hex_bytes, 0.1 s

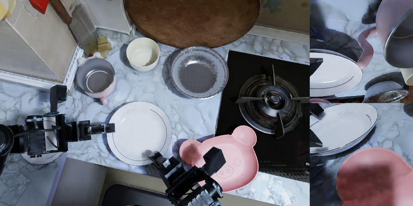R 2 751 71, -49 73 48, 39 67 -64, 26. L -144 751 166, 73 64 23, 67 -73 -11, 25. Camera 782, 0 95 31, 100 0 0

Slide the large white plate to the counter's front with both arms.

7FE7F97FE8057E681AFFF80D803802800800800FFF
